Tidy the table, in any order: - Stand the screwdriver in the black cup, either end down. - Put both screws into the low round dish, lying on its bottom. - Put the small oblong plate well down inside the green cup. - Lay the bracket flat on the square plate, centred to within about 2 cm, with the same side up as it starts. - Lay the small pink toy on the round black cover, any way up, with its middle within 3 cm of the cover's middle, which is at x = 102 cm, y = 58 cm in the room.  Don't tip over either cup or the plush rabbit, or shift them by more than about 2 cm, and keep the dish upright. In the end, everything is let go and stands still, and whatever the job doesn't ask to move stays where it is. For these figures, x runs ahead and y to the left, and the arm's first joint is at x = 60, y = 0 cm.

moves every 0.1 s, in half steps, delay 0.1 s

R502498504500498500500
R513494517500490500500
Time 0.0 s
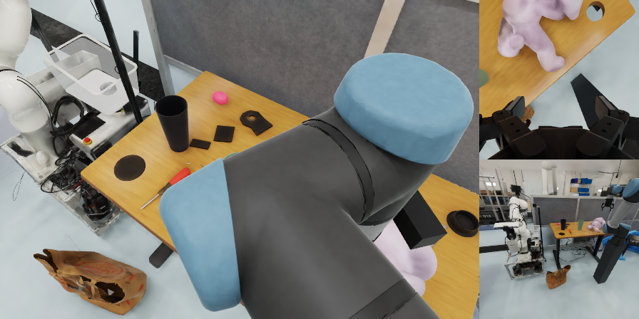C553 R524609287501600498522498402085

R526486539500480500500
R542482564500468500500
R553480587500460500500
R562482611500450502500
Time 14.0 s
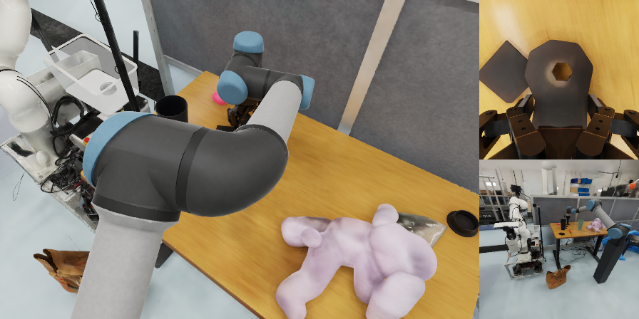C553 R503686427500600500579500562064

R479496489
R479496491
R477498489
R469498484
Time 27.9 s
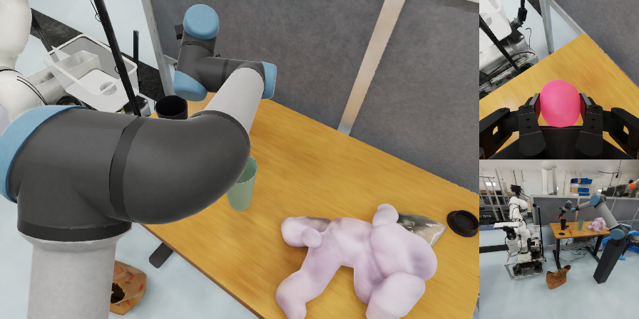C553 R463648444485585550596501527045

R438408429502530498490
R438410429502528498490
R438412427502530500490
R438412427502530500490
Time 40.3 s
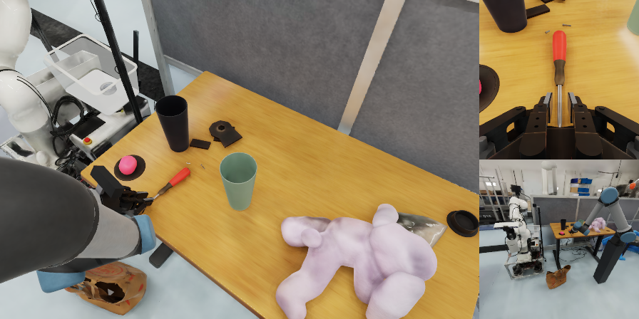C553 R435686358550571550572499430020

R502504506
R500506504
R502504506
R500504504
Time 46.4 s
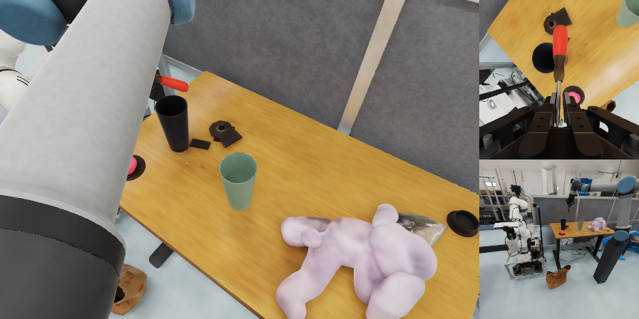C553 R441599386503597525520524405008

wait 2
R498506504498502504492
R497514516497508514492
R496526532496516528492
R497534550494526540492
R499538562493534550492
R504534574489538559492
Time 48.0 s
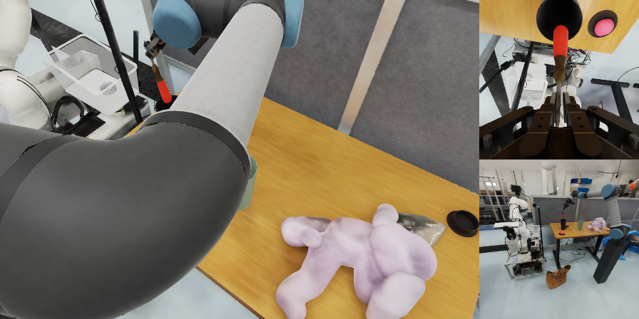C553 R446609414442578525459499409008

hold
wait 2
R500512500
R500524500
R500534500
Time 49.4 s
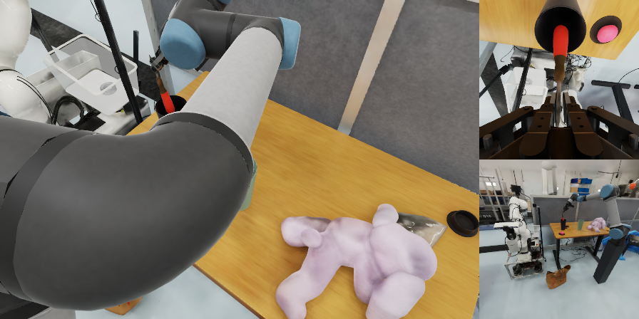C553 R446621414443578525460499409008

R500538500
R500536500
R500536500
R500536498
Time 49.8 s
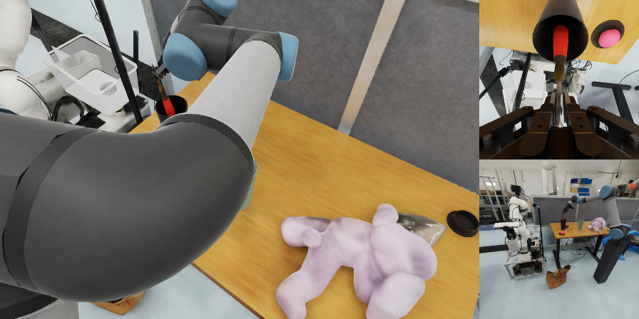C553 R446627414443578525460499409008

R500528498
R500528498
R500530500
R500536498
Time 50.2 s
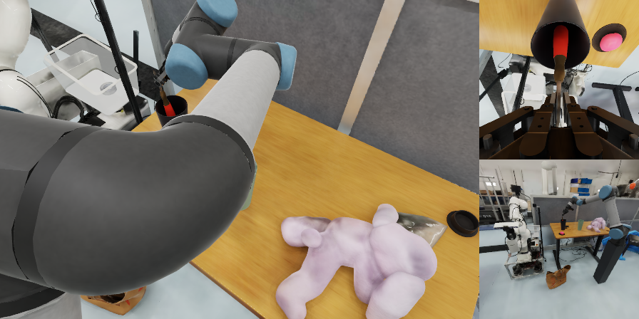C553 R446632414443578525460499409008

R500536498
R500536498
R500538500
R500536500
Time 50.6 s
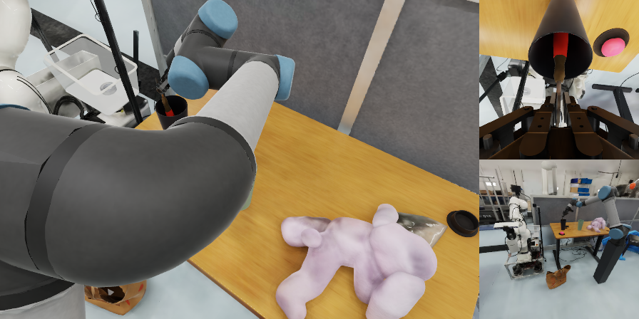C553 R446637414443578525460499409008

R500528498
R500524498
R500524498
R500528500
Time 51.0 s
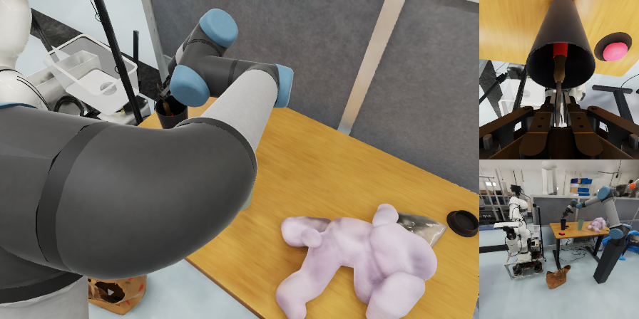C553 R446642414443578525460499409008

R500526498
R500524498
R500520498
R500520498
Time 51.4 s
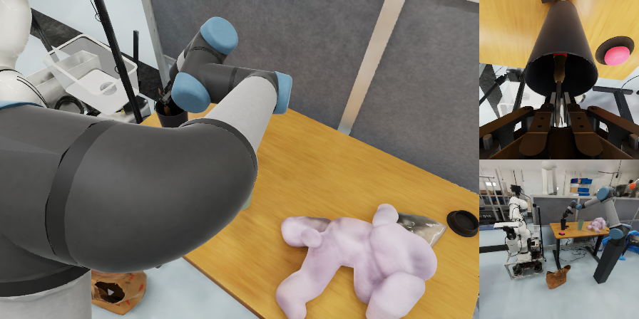C553 R446646414443578525460499409008

R500518498
R500516498
R500514500
R500514498
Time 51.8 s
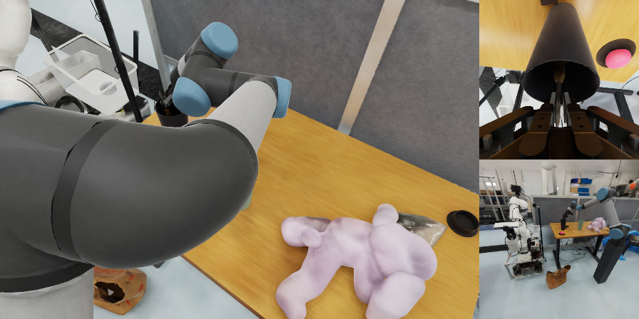C553 R446648414443578525460499409008

R500514498
R500512498
R500510498
R500510498
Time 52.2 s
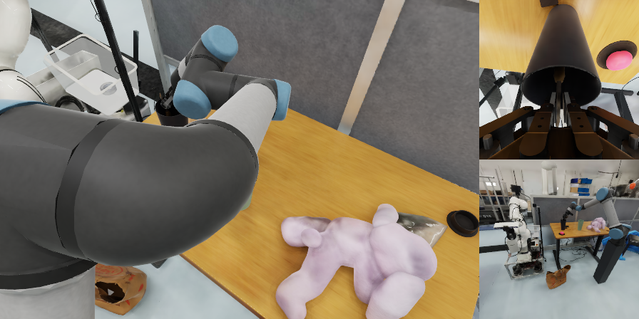C553 R446650414443578525460499409008

R500510498
R500510500
R500510498
R500510498
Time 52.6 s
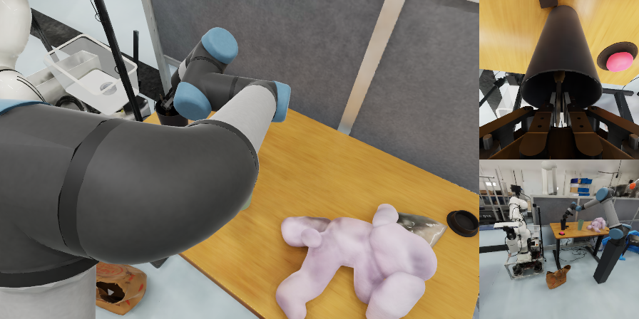C553 R446651414443578525460499409008

R500508498
R500508500
R500508498
R500508498
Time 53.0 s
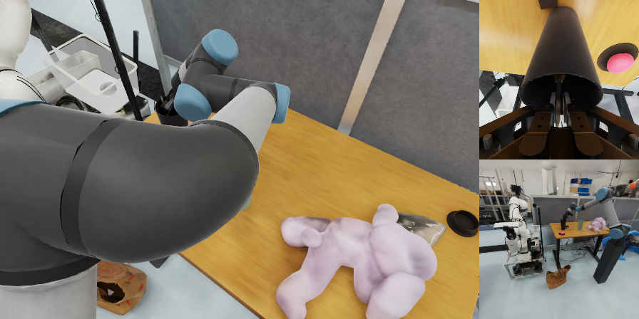C553 R446652414443578525460499409008

R500508498
R500508500
R500508500
R500504498
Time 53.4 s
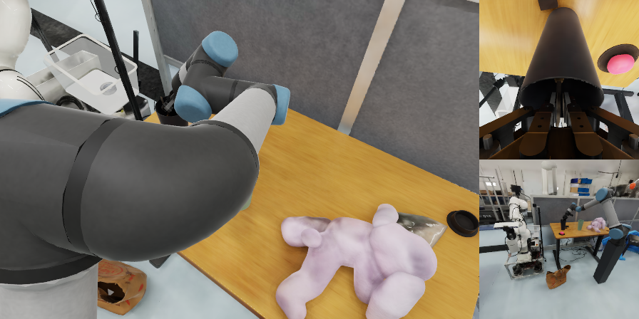C553 R446653414442578525460499409008

hold
hold
hold
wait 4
R500498500502502500514
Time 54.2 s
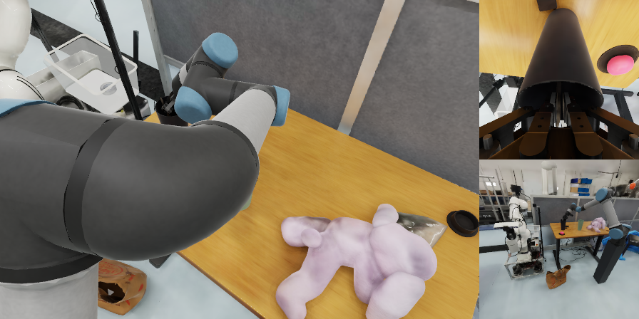C553 R446654414442578524460499408008

R500498500502502500507
R500498500500500500507
hold
hold
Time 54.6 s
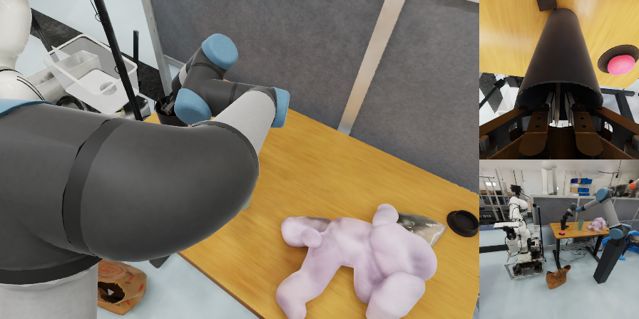C553 R446653414443578525459499409015

hold
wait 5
R500478500
R500454500
R502414500
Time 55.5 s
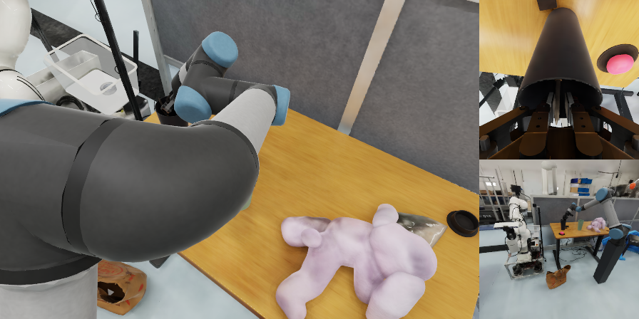C553 R446650414442578525460499409015

R502392500
R504376494502500500507
R505376490502500500507
R509376485502500500507
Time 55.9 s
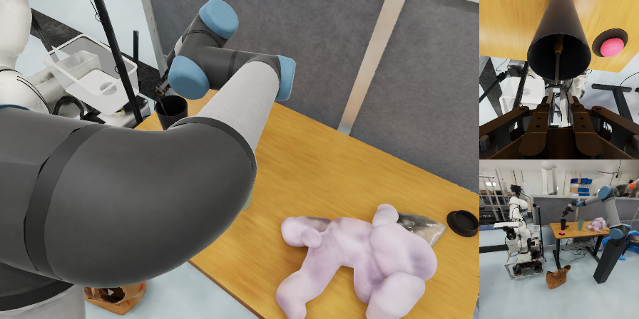C553 R447631413442578525459499409021

R511376483
R511378479
R513378477
R513378477
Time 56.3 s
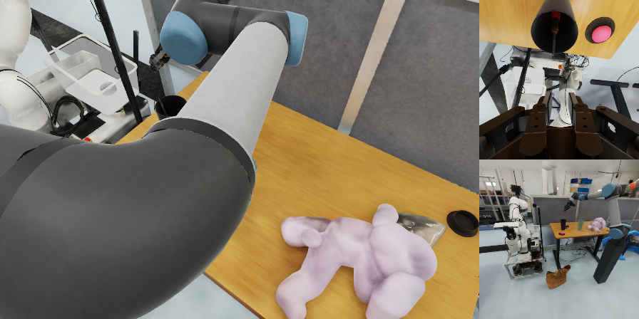C553 R448613410442578525459499409022

R515378475
R515378473
R516378471
R511420481
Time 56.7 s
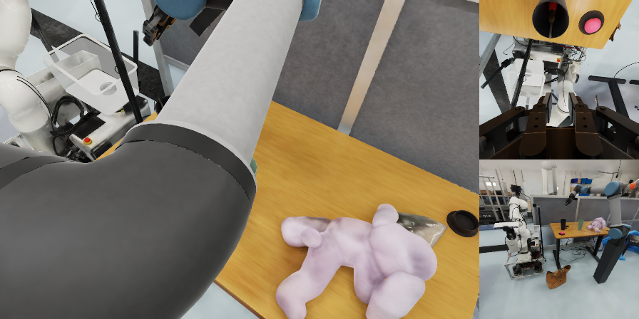C553 R451589405442578525459499409022

R506462492
R500496498
R500496498
hold
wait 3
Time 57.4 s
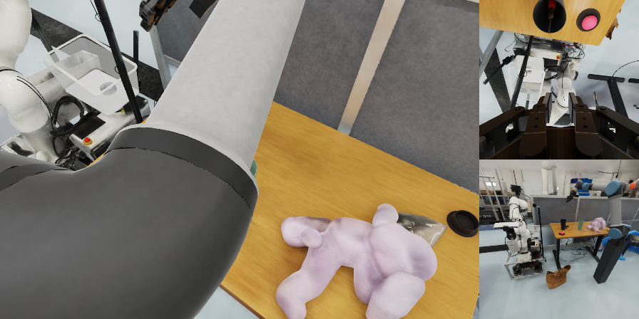C553 R452585404442578525459499409022

hold
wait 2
R506530500498500496500
R526610495493500482500
R549710481484500467500
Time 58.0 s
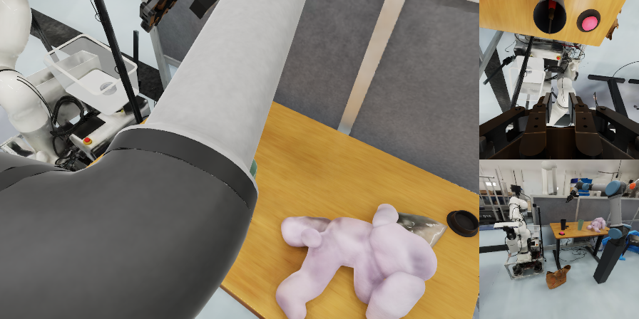C553 R453588404444579525459500409022

R566782458480498455500
R544696466484498469500
R541686450486496469500
R539666444486496469500
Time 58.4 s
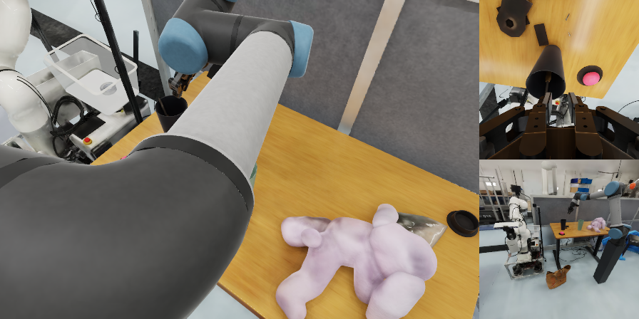C553 R463627398463592516460500408022

R539674436484496469500
R518582469491498484500
R502528492
R498508500
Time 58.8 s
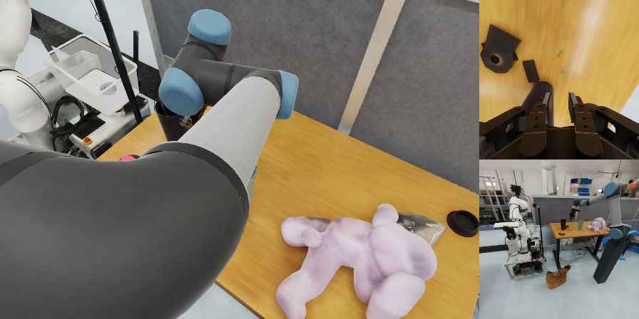C553 R468648390476597510461500408022

R498508500
R498508500
R498508500
R498508500
R498504500
hold
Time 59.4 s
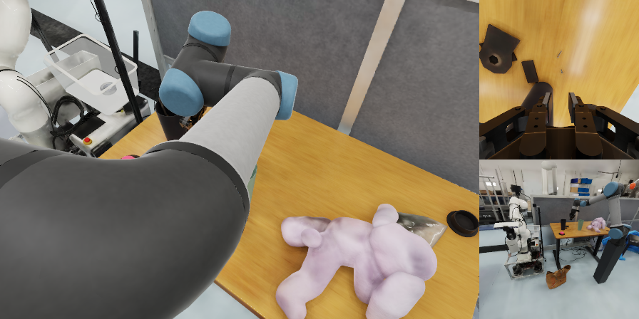C553 R468648390476597509462499408022

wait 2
R496522504
R485576515
R469642524
R455684522
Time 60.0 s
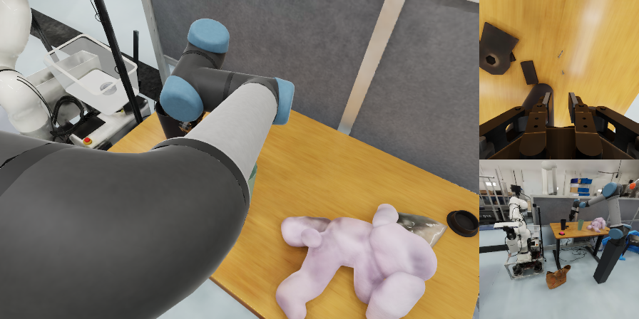C553 R465660392476597509462499408022

R453680511
R464632500
R482566497
R496518496
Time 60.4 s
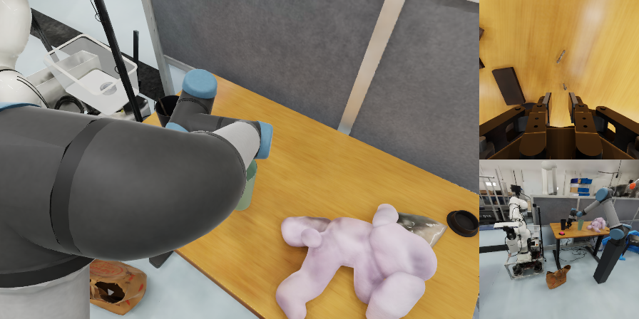C553 R459685394476597509462499408022

hold
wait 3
R500502498500504500500
R500504498500508500500
R498504498500510500500
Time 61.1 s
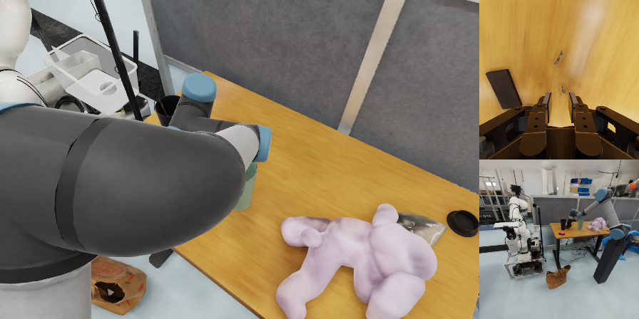C553 R459685393476597509461499408022

R498504500500510500500
R498504500500508500500
R500504498502508500500
R498504498500506500500
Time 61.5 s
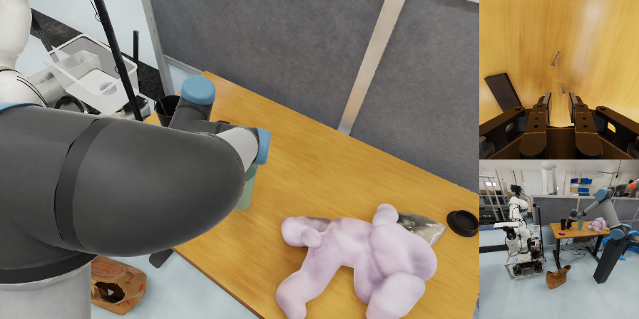C553 R458686393477597511455499411022

R498506498500508500500
R498504500500508500500
R498506498500510500500
R498506498500508500500
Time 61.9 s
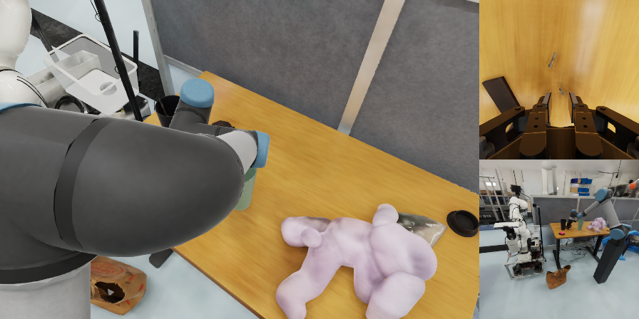C553 R458687393477597512450499413022

R498506498500508500500
R498506498500508500500
R498506498500508500500
R498506498
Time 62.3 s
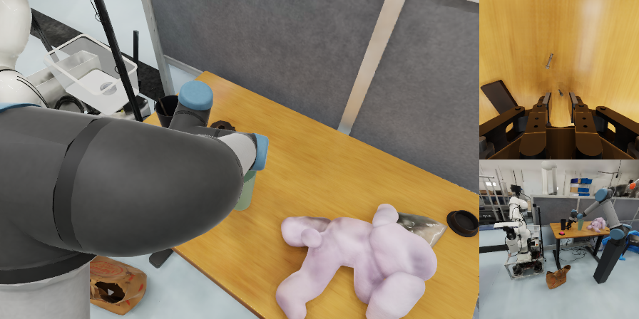C553 R458687393478597513447499416022

R500508500
R498508500
R500508500
R500506500
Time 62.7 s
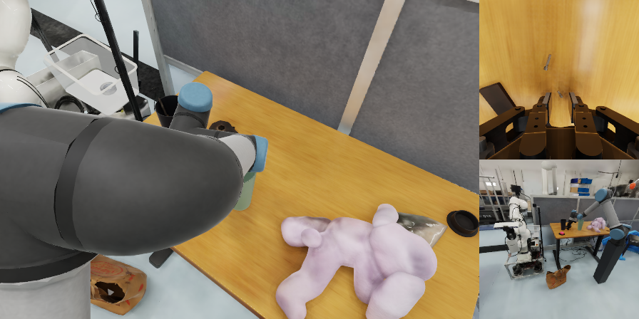C553 R458688393478597514445499416022

R500506500
R500508500
R500508500
R500508500
R500508500
